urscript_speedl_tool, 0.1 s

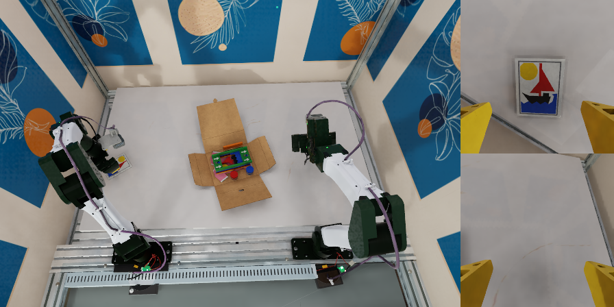R 283 817 533, 17 70 70, 98 -19 -5, 93. L -483 887 501, 15 98 16, 61 4 -79, 92. Camera 956, -2 86 50, 100 2 0

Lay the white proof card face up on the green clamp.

speedl(in_tool([0.000, 0.000, 0.000, 0.00, 0.00, 0.00]), a=5) # right
rq_move(0) # right
speedl(in_tool([-0.002, -0.003, -0.004, 0.00, 0.00, 0.00]), a=5) # left
rq_move(0) # left
